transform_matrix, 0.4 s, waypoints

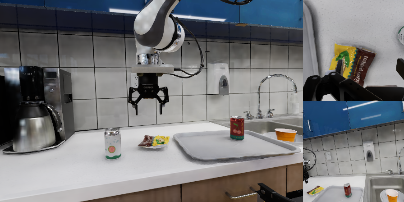R 471 317 149, 1 1 -100, 11 99 1, 88. Camera -71 427 234, 97 -22 -6, -22 -97 -3
matrix: -0.994 0.110 0.005 0.471 0.110 0.994 0.013 0.317 -0.004 0.014 -1.000 0.149; gripper: 0.088

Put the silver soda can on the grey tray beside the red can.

matrix: -0.993 0.120 -0.007 0.474 0.120 0.993 -0.003 0.455 0.006 -0.004 -1.000 0.140; gripper: 0.087
